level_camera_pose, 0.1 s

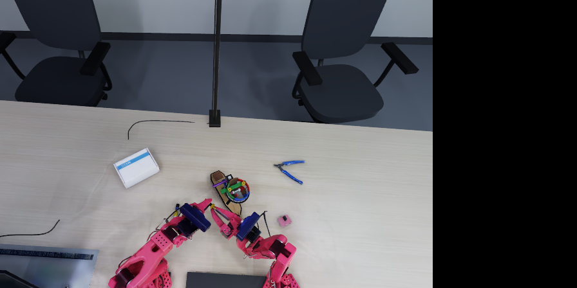R 9 762 272, -74 -8 66, 66 0 75, 5. L -4 738 292, 58 42 69, -34 90 -26, 20. Camera 878, 2 82 57, 100 -3 0
R502690318426492566566500575005 L499684323558542569466590474020

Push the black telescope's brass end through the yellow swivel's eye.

R502690318426492566566500575000 L498684322558540571467591475020
